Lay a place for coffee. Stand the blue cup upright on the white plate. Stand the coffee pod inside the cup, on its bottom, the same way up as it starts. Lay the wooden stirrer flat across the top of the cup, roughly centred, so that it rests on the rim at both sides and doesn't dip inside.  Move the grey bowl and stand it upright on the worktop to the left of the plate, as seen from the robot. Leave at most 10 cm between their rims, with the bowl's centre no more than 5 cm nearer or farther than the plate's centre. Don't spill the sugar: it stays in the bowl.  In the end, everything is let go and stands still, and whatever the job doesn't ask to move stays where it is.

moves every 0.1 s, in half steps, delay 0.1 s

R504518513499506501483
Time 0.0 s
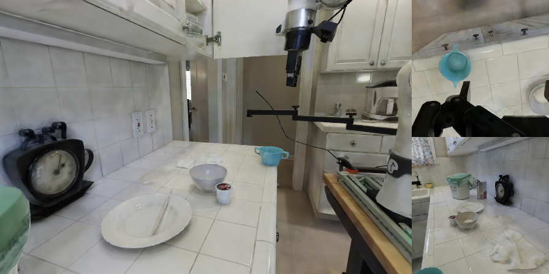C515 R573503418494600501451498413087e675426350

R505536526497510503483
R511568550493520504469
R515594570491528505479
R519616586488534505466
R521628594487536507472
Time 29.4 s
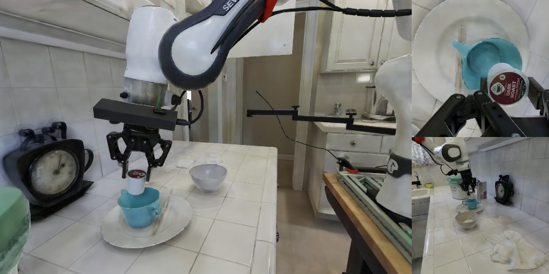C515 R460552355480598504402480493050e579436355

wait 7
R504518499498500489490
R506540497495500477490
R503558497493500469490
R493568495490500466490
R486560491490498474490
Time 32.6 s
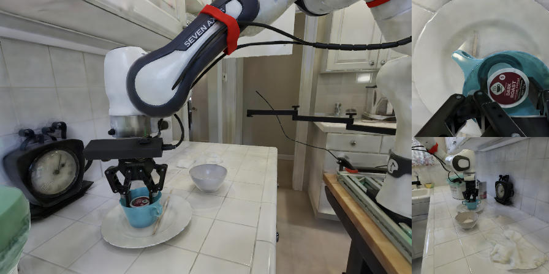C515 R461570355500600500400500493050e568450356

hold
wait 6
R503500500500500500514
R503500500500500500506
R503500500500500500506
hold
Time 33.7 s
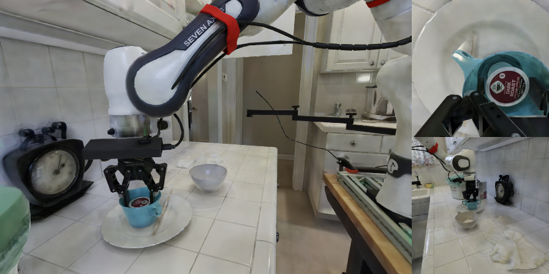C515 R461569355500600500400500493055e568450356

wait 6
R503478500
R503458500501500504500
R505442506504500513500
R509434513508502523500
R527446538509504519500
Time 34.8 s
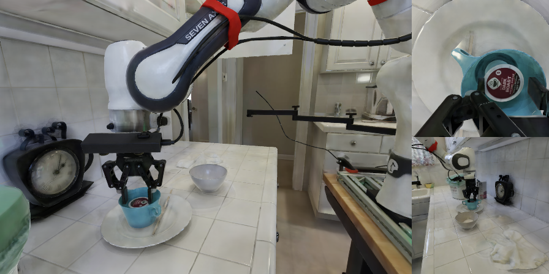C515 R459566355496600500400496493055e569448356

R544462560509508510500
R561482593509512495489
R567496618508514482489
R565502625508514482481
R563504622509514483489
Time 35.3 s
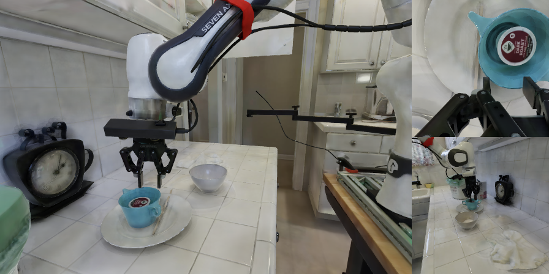C515 R466562367495600503400495499043e574441358

R553502596509510489480
R546498571507506493489
R532492538506502495490
R522488518
R514486509
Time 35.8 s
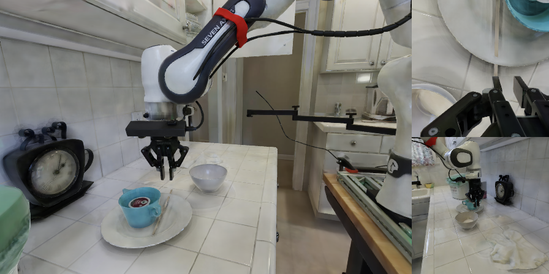C515 R473564382500600505400500506022e575440362

R511486506
R511486506
R510488505
R508492503
R507496502
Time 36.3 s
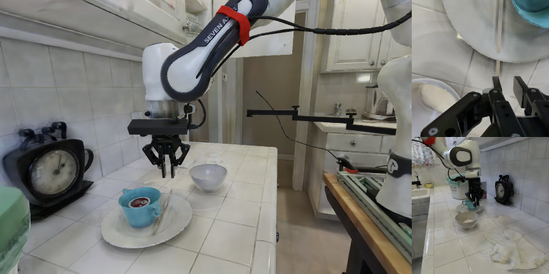C515 R474563383500600506400500505022e576439362

hold
hold
hold
hold
hold
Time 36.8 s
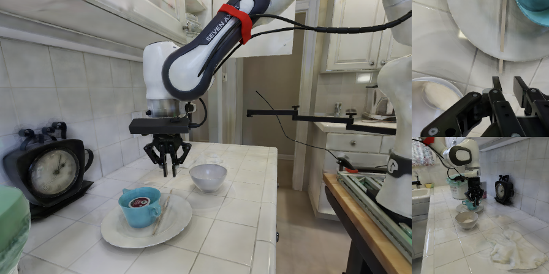C515 R475562383501600507400501505022e576438362

hold
R499526501
R499544501501502501500
R497558503
R491552502
R486550502
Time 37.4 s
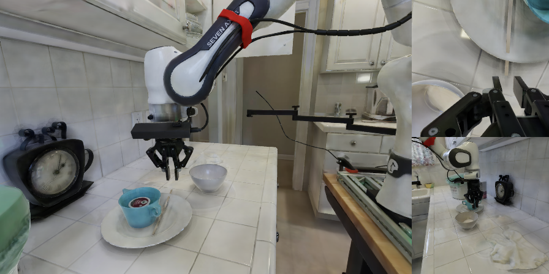C515 R476566384503600507400502506022e576439362

R483546502
R482542501
R482538501
R482536501
R480534499497502506500
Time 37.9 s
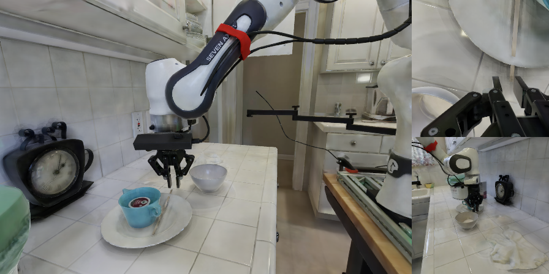C515 R477572384503600508400502506022e573442362

R480534499497502506500
R480534499497502506500
R479528498497502506500
R479524498497502506500
R478518496495502507500
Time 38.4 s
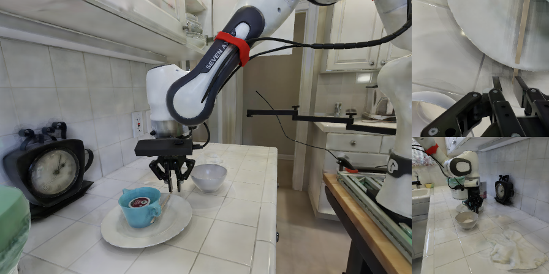C515 R477575385503600509400503506022e572443361

R478516496495502507500
R478516496495502507500
R480518496496502504500
R483516496
R486514497
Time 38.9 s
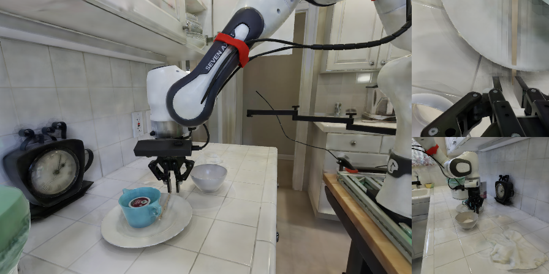C515 R476576385502600508400501507022e571444362

R489512497
R493512495
R496504498
R496494501
R498488504
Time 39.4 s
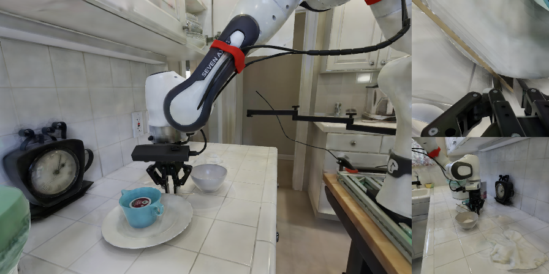C515 R475579384501600507400501508022e570446362

R501486501
R506490500
R508492500
R510492499
R510492499
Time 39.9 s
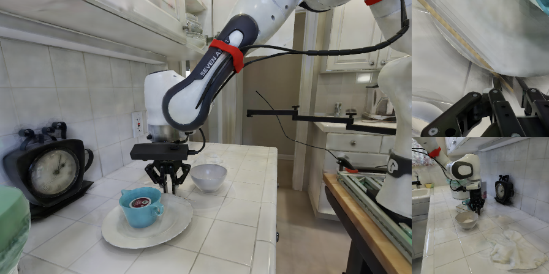C515 R473578384501600507400500507022e570446362

R510492499
R510494499
R511496500
R508500500
R507500502
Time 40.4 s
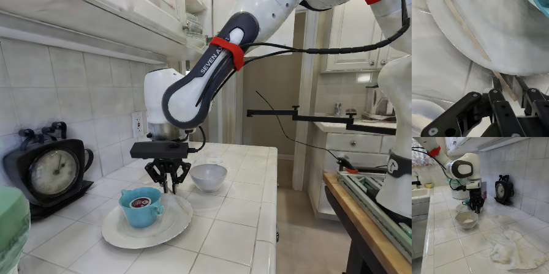C515 R474577384501600507400501507022e570446362

R504502502
hold
hold
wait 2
R497500503499484501500
R494500505496468501500
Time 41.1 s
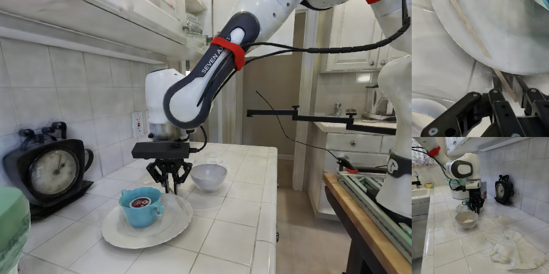C515 R475578384502600507400501506022e570446363

R494500508496456501500
R493500510493452501500
R490500509493450501500
R488500508493448501500
R486502508493448501500
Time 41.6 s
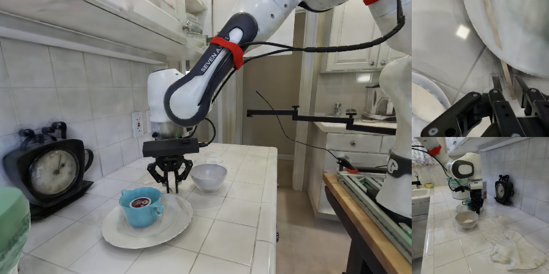C515 R475577386501600504402502479022e570445365

R484502509493446501500
R483502508496462501500
R484500506499478501500
R484500504501488501500
R486502499501494501500
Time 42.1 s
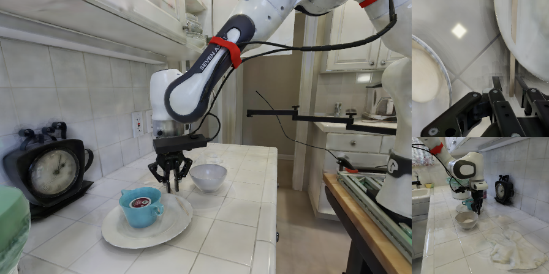C515 R475577387500600500410500456022e571445370

R486502499
R486502502
R488502505
R491504505
R494506503
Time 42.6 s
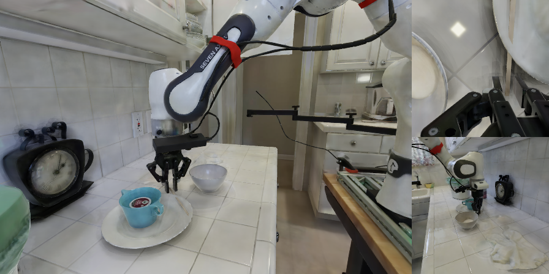C515 R474577387500600500411500454022e571445370

R496508501
R496508498
R496508498
R497506500
hold
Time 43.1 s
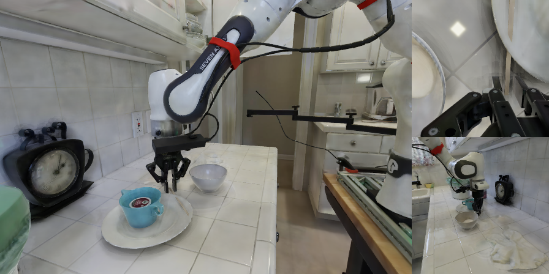C515 R473578387500600500411500454022e570446371

hold
hold
hold
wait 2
R503498500501500499478
R503498500501500499478
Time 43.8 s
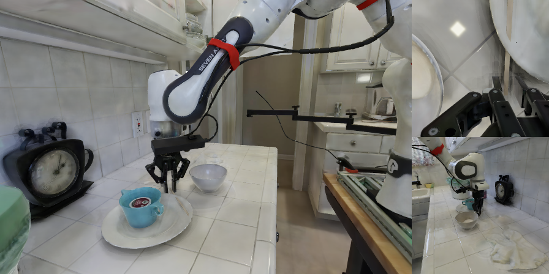C515 R473578387500600500411500454020e570446371

R503498500500500500481
R501498499500500500492
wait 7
R503480500
R501460501
R503432500501500504496
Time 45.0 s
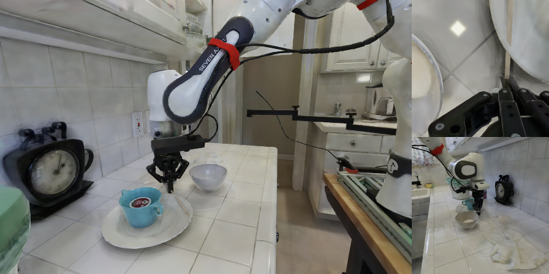C515 R473577387500600500411500454004e570446370

R503410500501500510496
R504402496503502519496
R510404493505504523496
R495426480506508527496
R479448465504512529496
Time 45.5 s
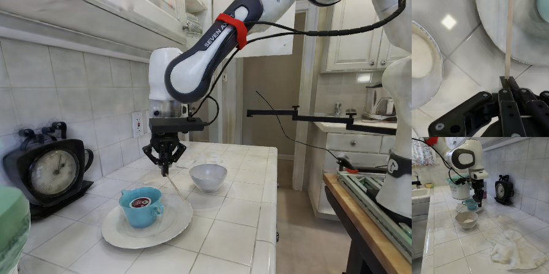C515 R469562387491600502411492455004e576439369

R460474450505516526496
R444492442503518521496
R439510445501516516496
R431522452500516508496
R442538472497514497496
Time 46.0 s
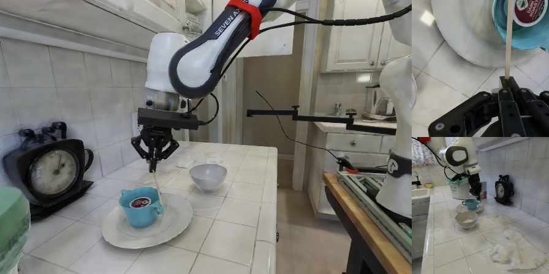C515 R462556376479598504408482464004e578437365

R452548489496512484496
R469550501494508467496
R474544505489504456496
R473532506492502467496
R470522503492502483496
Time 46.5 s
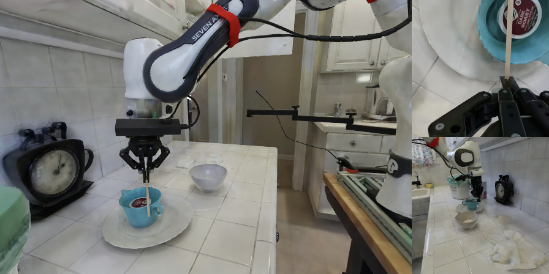C515 R459562374495600504405496470004e571445363

R473520497492500494496
R480516494492500497496
R485512492493500498496
R488510492492500500496
R490508495493498501496
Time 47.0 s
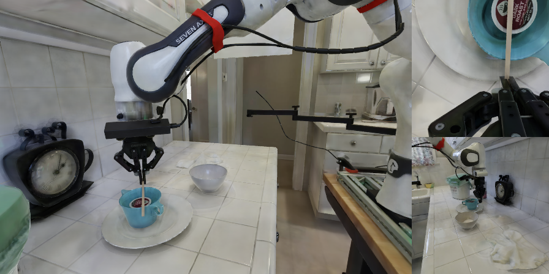C515 R457564374500600502404501471004e566451364

R494508497
R497504500
hold
hold
hold
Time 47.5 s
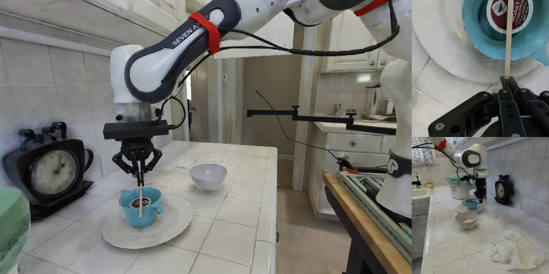C515 R455565374500600500405500470004e565452365

hold
hold
hold
R503498500501500499518
R503498500501500499518
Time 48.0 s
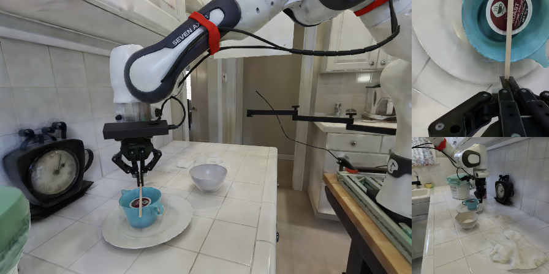C515 R455565374500600499405500470005e565452365

R503498500501500499516
R503498500501500499507
hold
hold
hold
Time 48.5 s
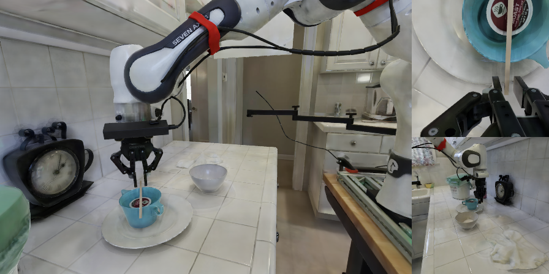C515 R456565374500600499405500470022e566452365

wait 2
R501500504
R501500504
R497478511507502529500
R492454515513500556500
R519436523512498557500
R561422528508496544500
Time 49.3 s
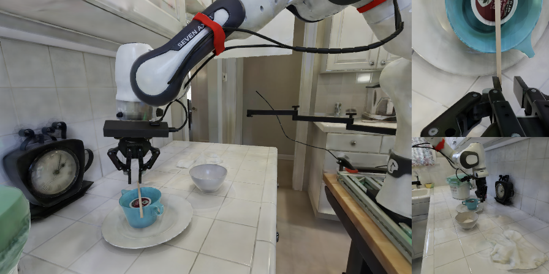C515 R450562375485599503406487469022e568449365

R607426540499494520505
R634434551494490503505
R656450560489488494508
R667464561486488491500
R679480556484486488508
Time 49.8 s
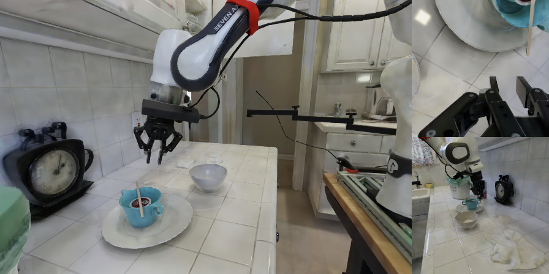C515 R465552386476597502408479466030e582433367

R683486549484486488500
R682490545485486495500
R679490544486486505500
R674494541488486511500
R668498544492488518500
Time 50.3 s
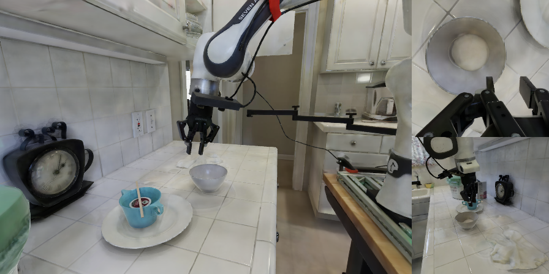C515 R495551399483598491410481462036e598423373

R640508537496490520500
R616516529499492517500
R580526516501494516500
R549534509502496511500
R527526505504498510500
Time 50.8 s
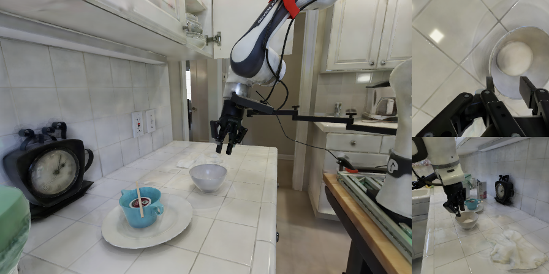C515 R516554405476596484414471458036e611418374

R517516506505498506500
R508510509505500506500
R505506509506500503500
R505506509506502503500
R505506509506502503500
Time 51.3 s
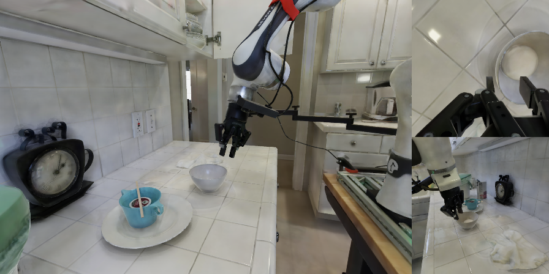C515 R518556405474595483415469457036e611418374

R505506506
R506504503
R503502503
hold
hold
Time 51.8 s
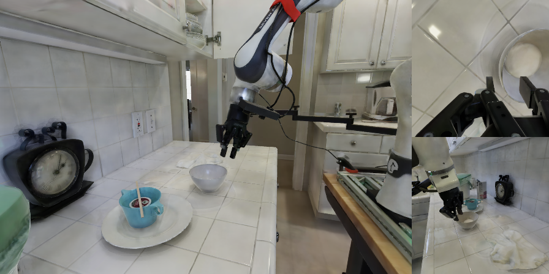C515 R519557406473595486415469457036e611418374

hold
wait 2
R492522494
R486538491
R485552489
R486548494
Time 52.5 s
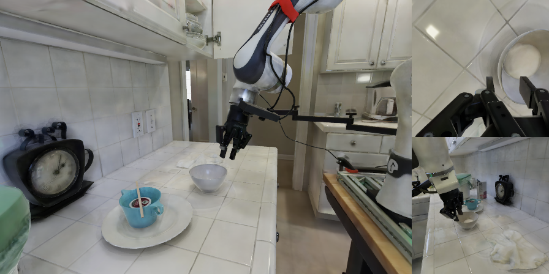C515 R518559405472595486415468457036e609419374

R485546498
R479538501
R477534502
R477530502
R480528502
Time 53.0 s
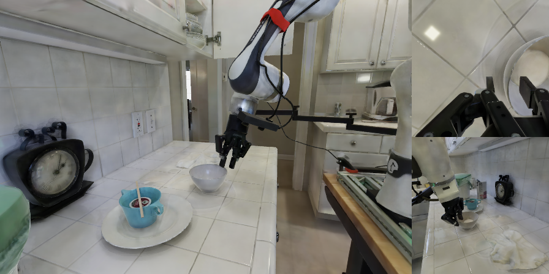C515 R518566403473595486415469457036e603421375

R480526502
R480526502
R481526503
R483522505
R486516505
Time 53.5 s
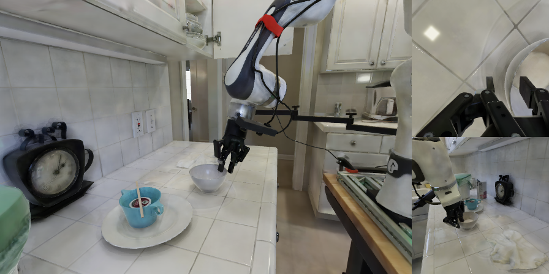C515 R516569403473595486415469457036e600423376

R486510505
R486506505
R488504505
R488504505
R490506504
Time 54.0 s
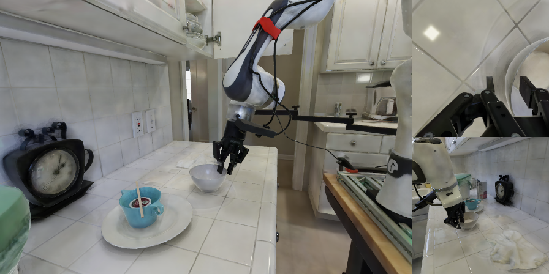C515 R516570403473595486415469457036e598423376

R494506503
R496504501
hold
hold
hold
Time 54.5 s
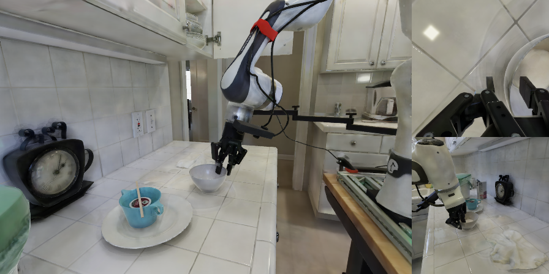C515 R514571403473595486415469457036e597424377

hold
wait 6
R503498500500500500464
R503498500500500500464
R503498500500500500467
R503498500500500500477
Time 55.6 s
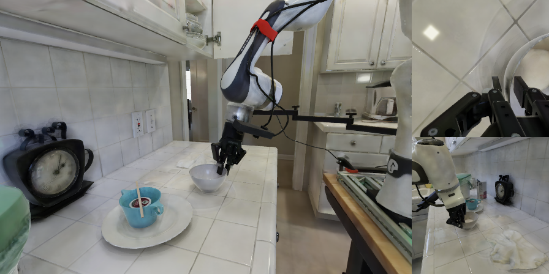C515 R514571403473595486415469457018e597424377

R503498500500500500487
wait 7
R501476499
R501454499
R499416490
R498386480
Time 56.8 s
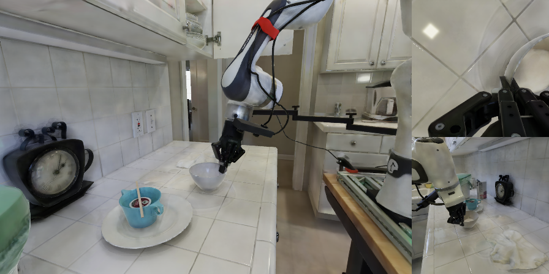C515 R514569404472595487416469456004e599423376

R489374450
R483374426
R475394398
R470416384
R463442374
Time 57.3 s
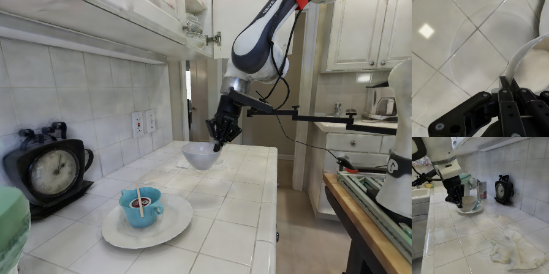C515 R509548395471595486416468456004e613417371

R457460371
R453474372
R446480373
R439486374
R432492375
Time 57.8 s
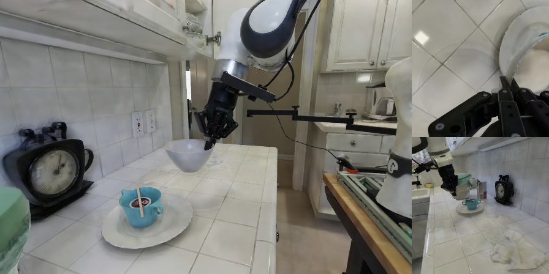C515 R502540371471595486416468456004e616416366

R428504374
R422512374
R419522373
R416528373
R415538375
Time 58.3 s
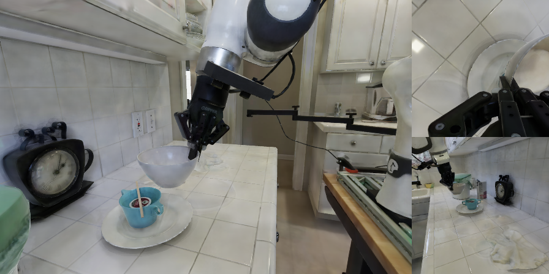C515 R493538347472595485416469455004e610418363

R413546373
R416562376
R417576378
R423598392
R428614403
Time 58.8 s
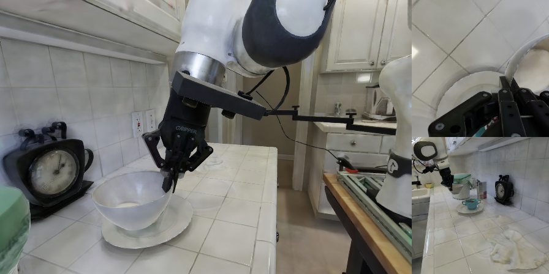C515 R483545324473595485416469456004e597424358

R438624432
R447626454
R457606474
R465582486
R471560489
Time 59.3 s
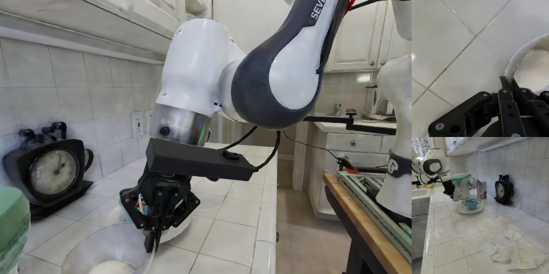C515 R478564314474595484416469456004e582434354

R475544490
R478530491
R481522491
R481518491
R482516492
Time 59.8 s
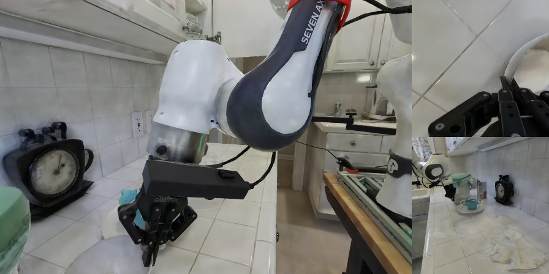C515 R477569314473595485415469456004e579438353

R485516492
R489512494
R494508497
hold
hold
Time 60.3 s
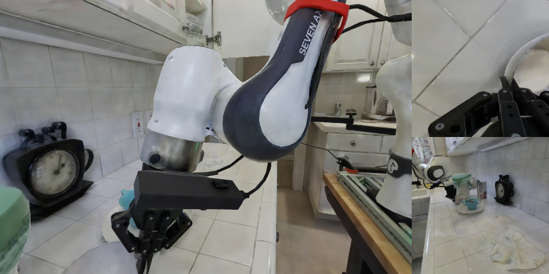C515 R474572313473595486415469457004e577440351

R503498503
R504498502
R504498502
R503498500
R503498500
R503498500
R503498500
R503498500
R503498500500500500528
R504498502500500500528
R504498502500500500525
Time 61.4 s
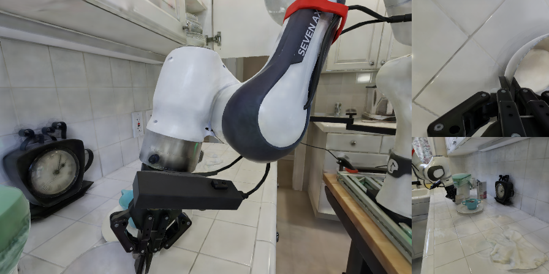C515 R474572313473595486415469457011e577440351

R504498502500500500516
R504498502500500500506
R504498502
R504498502
R504500502
R506500500
R506500500
R504500502
